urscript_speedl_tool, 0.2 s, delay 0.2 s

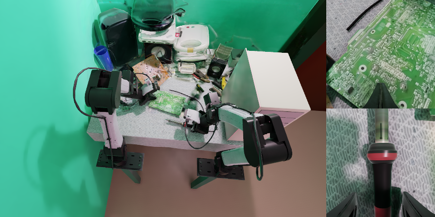R 170 823 361, -40 91 10, 25 1 97, 45. L -36 813 530, 79 59 19, 25 -2 -97, 0. Camera 843, 1 87 49, 100 -2 0

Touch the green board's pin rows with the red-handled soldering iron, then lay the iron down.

speedl(in_tool([0.001, 0.002, -0.001, 0.00, 0.00, 0.00]), a=5) # right
rq_move(137) # right
speedl(in_tool([-0.004, 0.003, 0.000, -0.01, -0.01, -0.02]), a=5) # left
rq_move(255) # left
